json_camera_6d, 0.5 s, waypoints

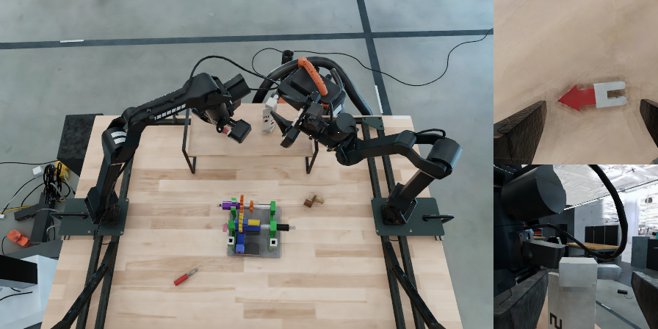R 94 -170 926, -84 -54 1, 51 -79 35, 61. L -68 -114 1014, 13 28 95, 80 53 -26, 70. Camera 1042, -2 -43 -90
{"right": {"position": [0.094, -0.170, 0.926], "rotation": [0.178, -0.306, -0.935, 0.506, -0.786, 0.354], "gripper": 0.061}, "left": {"position": [-0.068, -0.114, 1.014], "rotation": [0.580, -0.800, 0.152, 0.804, 0.532, -0.265], "gripper": 0.070}}

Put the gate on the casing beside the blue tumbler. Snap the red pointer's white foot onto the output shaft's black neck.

{"right": {"position": [0.099, -0.149, 0.930], "rotation": [-0.014, -0.479, -0.878, 0.659, -0.665, 0.352], "gripper": 0.061}, "left": {"position": [-0.071, -0.120, 0.998], "rotation": [0.309, -0.905, 0.293, 0.934, 0.230, -0.275], "gripper": 0.071}}
